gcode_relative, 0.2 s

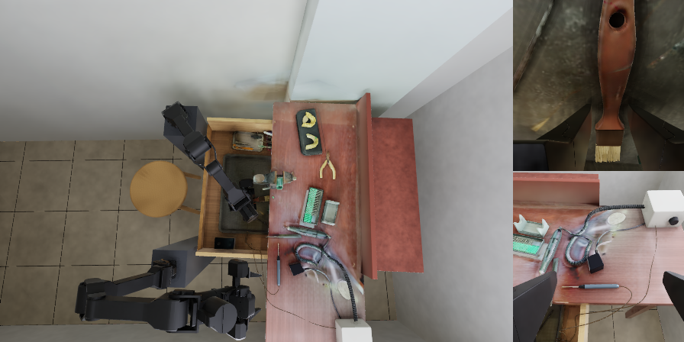R 351 -313 282, 76 -1 -65, 0 -100 1, 86. L 330 -24 -150, 35 4 -94, -14 99 -1, 28. Camera 346 -103 1041, -1 18 -98, 100 2 0

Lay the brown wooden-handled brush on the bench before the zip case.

T1 G91 G1 X0.0 Y0.0 Z0.0 A0.0 B0.0 C0.0 S86.0
T2 G91 G1 X0.8 Y-0.1 Z-0.6 A0.0 B-0.1 C0.0 S0.0
